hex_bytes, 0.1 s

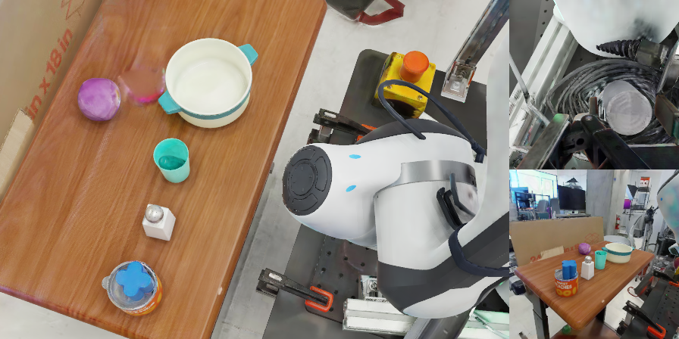R 263 842 209, 63 78 2, -25 23 -94, 59. Camera 870, 0 94 34, 100 0 0

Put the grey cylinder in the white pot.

8008008008007F57F661A
